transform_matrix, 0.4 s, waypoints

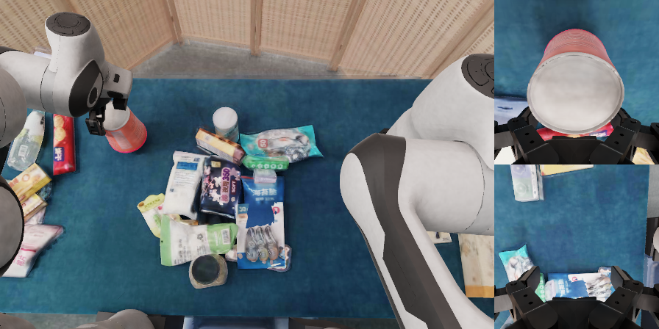R 341 -254 309, 2 0 -100, -100 0 -2, 85. L 532 383 144, -2 22 -98, -100 -6 0, 81. Camera 125 -32 883, 38 3 -92, 8 -100 0
right matrix: 0.003 -1.000 0.015 0.341 -1.000 -0.003 -0.003 -0.254 0.003 -0.015 -1.000 0.309; gripper: 0.085
left matrix: 0.057 -0.998 -0.016 0.532 -0.975 -0.060 0.215 0.383 -0.216 0.004 -0.976 0.144; gripper: 0.081

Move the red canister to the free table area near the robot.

left matrix: 0.058 -0.998 -0.015 0.384 -0.975 -0.060 0.215 0.403 -0.216 0.003 -0.976 0.144; gripper: 0.042
